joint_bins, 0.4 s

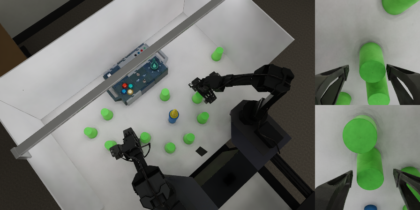R joints 23 7 47 -2 37 116, 250 -190 79, -1 -1 -100, -100 1 1, 68. L joints -9 6 47 0 38 -84, 268 257 76, -1 0 -100, 97 -26 -1, 69. Camera 120 227 1275, 19 -16 -97, -64 -77 0

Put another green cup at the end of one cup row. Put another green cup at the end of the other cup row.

156 94 138 130 152 114 255 160 125 97 127 162 139 255
